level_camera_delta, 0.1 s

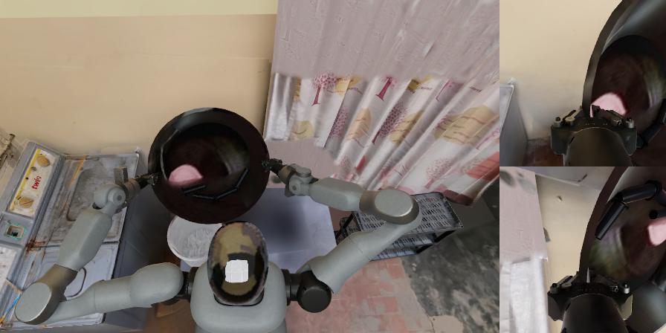R 68 1042 756, -53 44 72, -85 -27 -45, 12. L -377 1051 676, 32 59 74, 94 -27 -19, 12. Camera 1560, 2 83 56, 100 -2 0

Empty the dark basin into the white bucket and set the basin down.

R483491503503499501488 L482491503503498500488
